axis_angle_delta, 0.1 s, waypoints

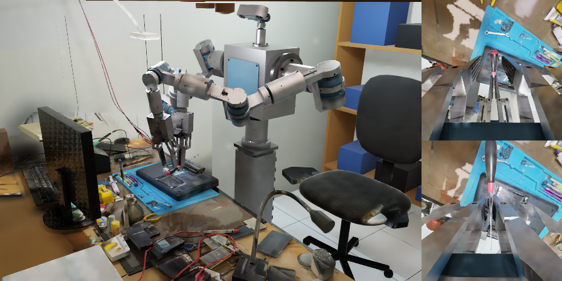R 368 -43 141, 9 4 -100, 47 -88 0, 7. L 448 6 174, -22 -11 -97, 45 -89 0, 43. Camera 1094 1239 773, -53 -78 -34, -83 56 0

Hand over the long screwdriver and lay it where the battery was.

right position: 0.0 0.0 0.0; rotation: -0.53 0.65 -0.55 0.1; gripper: 0.0
left position: -1.2 -1.2 -3.6; rotation: 0.68 -0.70 0.22 0.1; gripper: 4.4
